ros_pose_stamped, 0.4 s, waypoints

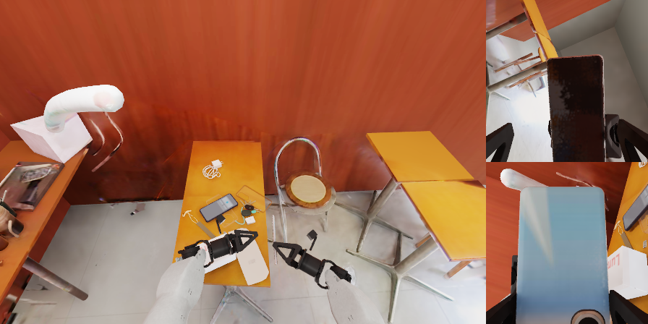R 510 -53 191, 51 86 4, 32 -14 -94, 74. L 542 30 199, 35 -94 -1, -37 -14 92, 88. Base. Camera 156 59 976, 69 0 -72, 0 -100 0
right_pose: {position: {x: 0.5103, y: -0.0529, z: 0.1910}, orientation: {x: -0.688, y: 0.064, z: -0.309, w: 0.653}}
right_gripper: {position: 0.0738}
left_pose: {position: {x: 0.5423, y: 0.0301, z: 0.1993}, orientation: {x: 0.709, y: -0.017, z: 0.262, w: 0.655}}
left_gripper: {position: 0.0881}
base: {forward: 0.0000, left: 0.0000, turn_left: 0.000}

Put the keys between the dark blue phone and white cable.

right_pose: {position: {x: 0.5051, y: -0.1027, z: 0.1838}, orientation: {x: -0.766, y: 0.050, z: -0.332, w: 0.547}}
right_gripper: {position: 0.0575}
left_pose: {position: {x: 0.5460, y: 0.0109, z: 0.1805}, orientation: {x: 0.781, y: -0.074, z: 0.262, w: 0.562}}
left_gripper: {position: 0.0890}
base: {forward: -0.0002, left: 0.0003, turn_left: 0.000}
